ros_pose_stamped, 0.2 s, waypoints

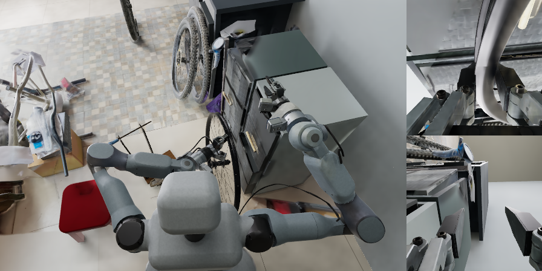R 513 -298 912, 97 21 -14, 14 3 99, 46. L 473 -173 604, 66 -75 -10, -2 11 -99, 19. Camera -145 -39 1574, 54 0 -84, -3 -100 -2
right_pose: {position: {x: 0.5135, y: -0.2975, z: 0.9122}, orientation: {x: 0.476, y: 0.588, z: 0.509, w: 0.411}}
right_gripper: {position: 0.0460}
left_pose: {position: {x: 0.4728, y: -0.1728, z: 0.6040}, orientation: {x: -0.243, y: 0.699, z: -0.622, w: 0.255}}
left_gripper: {position: 0.0190}

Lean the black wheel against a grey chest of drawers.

right_pose: {position: {x: 0.5135, y: -0.2973, z: 0.9122}, orientation: {x: 0.477, y: 0.588, z: 0.509, w: 0.410}}
right_gripper: {position: 0.0464}
left_pose: {position: {x: 0.4816, y: -0.2004, z: 0.6005}, orientation: {x: -0.245, y: 0.715, z: -0.602, w: 0.258}}
left_gripper: {position: 0.0000}
